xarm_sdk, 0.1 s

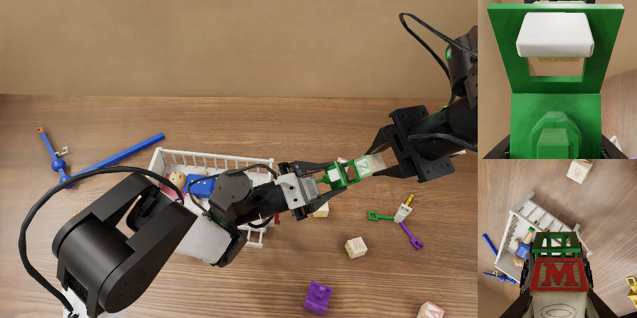R 341 -188 262, 23 44 -87, -86 -33 -40, 29. L 356 -136 194, 28 -94 18, -85 -33 -41, 39. Camera 7 -5 703, 60 6 -80, 5 -100 -4
right.set_servo_cartesian([341.3, -187.7, 261.5, -155.4, 17.6, -61.0])
right.set_gripper_position(272)
left.set_servo_cartesian([356.0, -136.2, 193.6, -66.9, -63.5, 175.8])
left.set_gripper_position(364)

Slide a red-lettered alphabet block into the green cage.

right.set_servo_cartesian([341.9, -187.7, 263.0, -155.1, 17.7, -61.0])
right.set_gripper_position(168)
left.set_servo_cartesian([359.7, -139.8, 192.0, -65.6, -64.0, 174.9])
left.set_gripper_position(254)
